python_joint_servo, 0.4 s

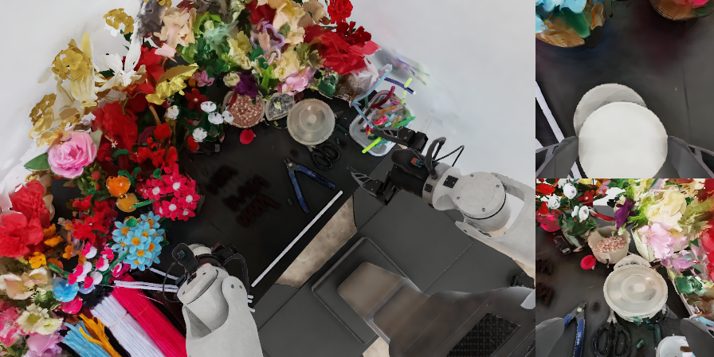R joints -137 -78 86 -108 7 4 1, 251 -183 165, 79 15 -59, 15 -99 -5, 82. L joints 81 -58 -46 -81 -68 43 36, 347 190 69, 26 -3 -97, -10 -99 0, 60. Camera 305 36 1269, 5 -5 -100, -75 -67 0
right.servo_j([-2.390, -1.366, 1.498, -1.877, 0.128, 0.077, 0.011])
right.gripper.move(0.082)
left.servo_j([1.417, -1.011, -0.802, -1.418, -1.190, 0.755, 0.631])
left.gripper.move(0.060)

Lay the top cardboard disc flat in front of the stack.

left.servo_j([1.423, -0.883, -0.617, -1.549, -1.067, 0.753, 0.475])
left.gripper.move(0.054)
